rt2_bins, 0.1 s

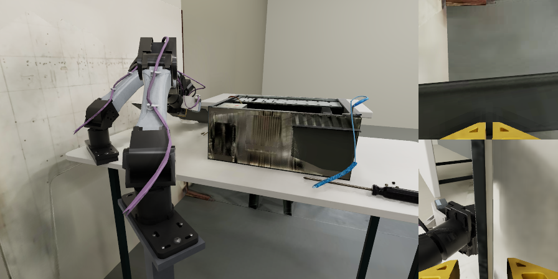R 381 334 101, 71 52 -47, -38 -28 -88, 26. L 503 536 -15, 32 20 -92, 53 -85 0, 0. Camera -134 -599 289, 54 78 -30, 82 -57 0

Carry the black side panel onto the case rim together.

0 128 128 127 127 129 128 255 128 128 128 128 127 128 255
